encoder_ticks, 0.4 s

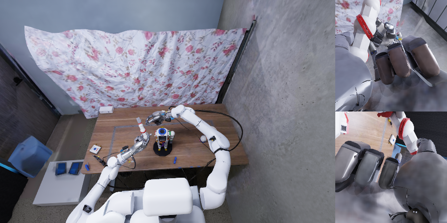R joints 13 -34 -59 -91 51 -42 36, 543 125 372, -57 76 -31, -68 -22 70, 42, tips -48 -129 238, -48 -182 242, -20 -140 138, -1 -142 133, 16 -149 128. L joints 81 56 -1 -123 126 19 37, 482 152 323, 99 -4 14, -11 -79 60, 27, tips -84 144 212, -85 186 218, -43 152 124, -25 150 119, -8 162 111. Camera -118 13 1284, 65 -4 -76, -6 -100 1
2201,1658,1373,1013,2623,1569,2457,42,-48,-129,238,-48,-182,242,-20,-140,138,-1,-142,133,16,-149,128,2974,2689,2041,646,3480,2260,2470,27,-84,144,212,-85,186,218,-43,152,124,-25,150,119,-8,162,111

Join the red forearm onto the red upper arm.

2201,1679,1366,1035,2634,1553,2463,45,-48,-130,238,-48,-181,242,-20,-140,138,-1,-142,133,16,-149,128,2974,2689,2041,646,3480,2260,2470,0,-84,143,212,-85,186,218,-43,152,124,-25,150,119,-8,162,111
